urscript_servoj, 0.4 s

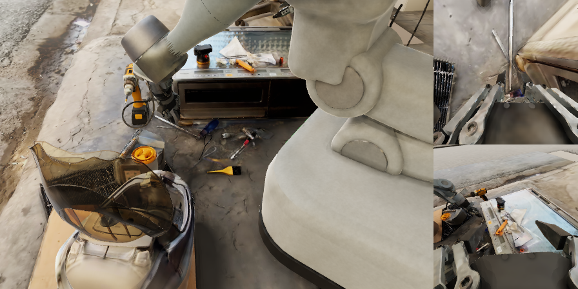R joints -122 69 70 136 28 -27 -29, 306 -328 394, 80 22 -56, 27 -96 1, 101. L joints 16 -75 50 -48 -112 42 -25, 505 -5 53, 4 -34 -94, -3 -94 34, 24. Camera -210 729 795, 45 -62 -65, -81 -58 0
servoj([-2.1226, 1.1998, 1.2190, 2.3734, 0.4868, -0.4788, -0.4994]) # right
rq_move(0) # right
servoj([0.2762, -1.3121, 0.8722, -0.8299, -1.9588, 0.7265, -0.4391]) # left
rq_move(195) # left

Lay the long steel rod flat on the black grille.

servoj([0.2786, -1.3380, 0.8826, -0.7812, -1.9406, 0.7208, -0.4065]) # left
rq_move(197) # left
